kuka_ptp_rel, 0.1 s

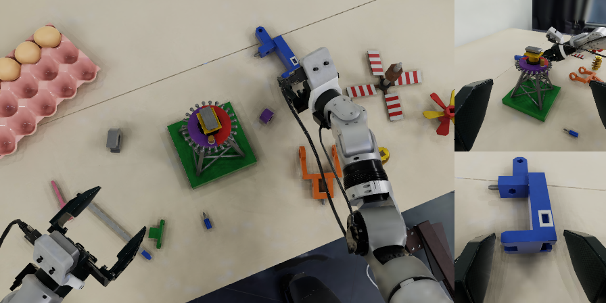R joints -56 -15 -23 49 -11 23 22, 461 -193 28, 85 16 -50, 19 -98 1, 56. L joints -13 52 16 -10 -50 19 -57, 283 161 194, 51 -86 -5, -86 -51 0, 81. Camera 141 53 829, 26 -9 -96, -33 -94 0

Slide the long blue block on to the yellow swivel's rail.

R: PTP_REL {A1 -0.23, A2 -0.06, A3 -0.03, A4 0.70, A5 0.00, A6 -0.44, A7 -0.12}
R: GRIP(56.1)
L: GRIP(81.6)
